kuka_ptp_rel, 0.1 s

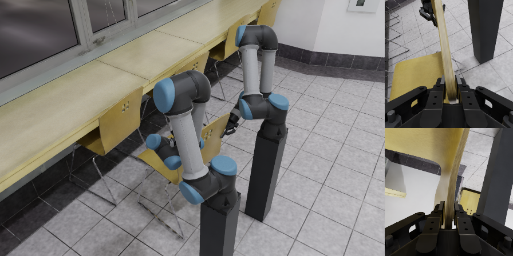R joints -232 -45 146 -129 -51 3, 294 -205 -80, 8 92 -37, -96 -3 -26, 13. L joints -198 -68 149 -184 -135 95, 329 151 41, -6 -72 -69, -89 35 -29, 13. Camera -466 1230 1249, 44 -65 -62, -83 -56 0

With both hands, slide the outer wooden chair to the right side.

R: PTP_REL {A1 0.93, A2 0.23, A3 0.35, A4 -1.00, A5 0.81, A6 0.63}
R: GRIP(0.0)
L: PTP_REL {A1 1.02, A2 -0.42, A3 -0.16, A4 1.61, A5 -0.18, A6 1.44}
L: GRIP(0.4)
